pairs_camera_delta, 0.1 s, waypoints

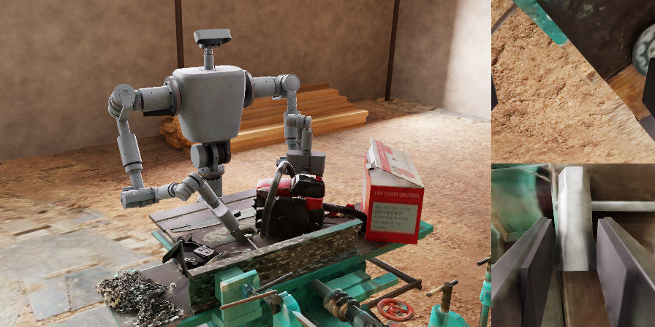R -22 270 1799, 48 72 51, 44 31 -85, 25. L 245 115 2058, -1 91 42, -99 -6 11, 88. Camera 891, 0 -94 -34

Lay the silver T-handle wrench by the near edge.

R: position x=+0 y=+0 z=-1 rotation rx=+0.1 ry=-0.2 rz=+0.2 grip=-25 | L: position x=-4 y=+0 z=-1 rotation rx=-0.1 ry=+0.6 rz=+0.3 grip=+1
